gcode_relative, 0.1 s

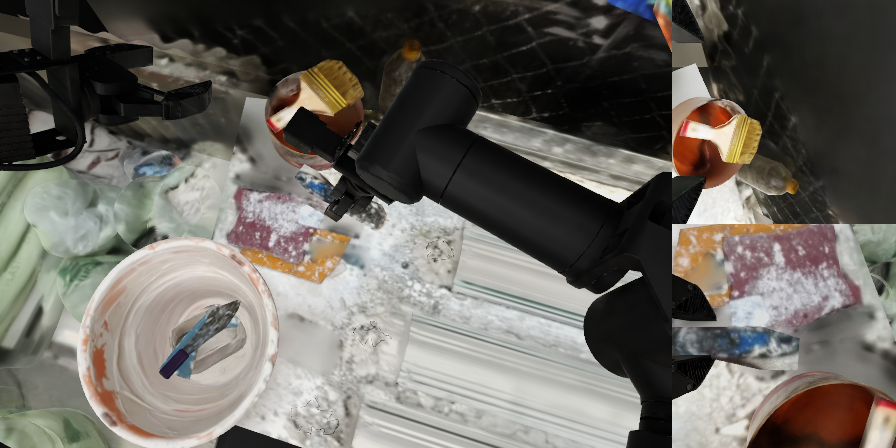R 467 77 71, 5 25 -97, 97 -25 -1, 32. L 521 311 271, 76 -33 -56, -33 -94 10, 108. Camera 208 12 766, 29 8 -95, 27 -96 0

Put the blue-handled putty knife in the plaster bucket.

T1 G91 G1 X-8.3 Y3.4 Z17.0 A0.0 B0.0 C0.0 S22.4
